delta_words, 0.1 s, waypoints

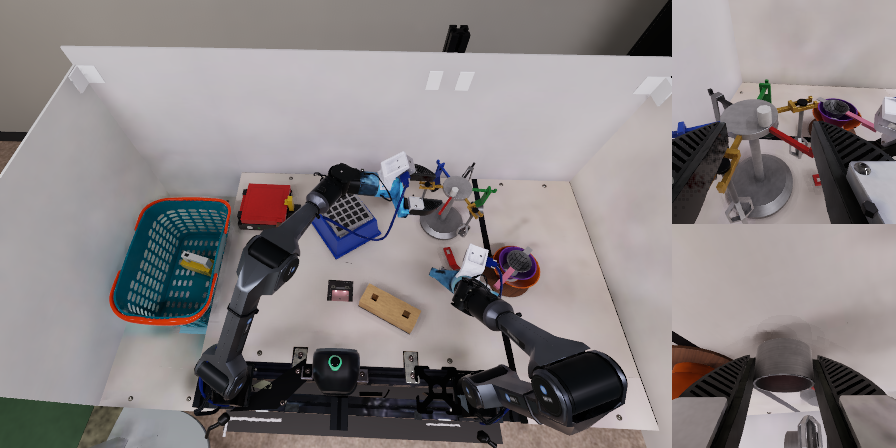R 329 890 349, 24 83 50, -91 1 42, 50. L 238 711 512, 97 23 4, 4 0 -100, 69. Camera 1077, -1 86 50, 100 1 0

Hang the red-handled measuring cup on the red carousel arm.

R up 10 away 7 tipaway 2 close 42 L right 0 tipaway 0 open 1
